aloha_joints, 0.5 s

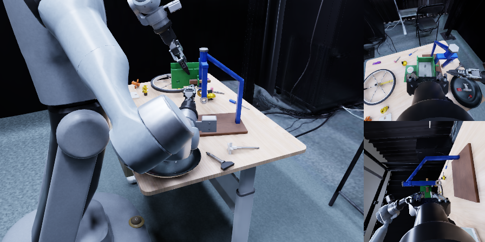R joints -33 34 -49 102 129 -3 -35, 387 16 183, 48 88 4, 1 4 -100, 26. L joints 119 38 -74 -131 -134 13 -45, 419 131 212, 45 -18 -87, -34 -94 2, 77. Camera -24 -905 628, 33 81 -49, 93 -38 -1
[2.085, 0.665, -1.286, -2.278, -2.341, 0.229, -0.791, 0.76, -0.577, 0.597, -0.850, 1.784, 2.258, -0.045, -0.619, 0.25]

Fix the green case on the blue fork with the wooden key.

[2.073, 0.645, -1.270, -2.247, -2.311, 0.265, -0.767, 0.63, -0.577, 0.597, -0.850, 1.784, 2.258, -0.045, -0.619, 0.25]
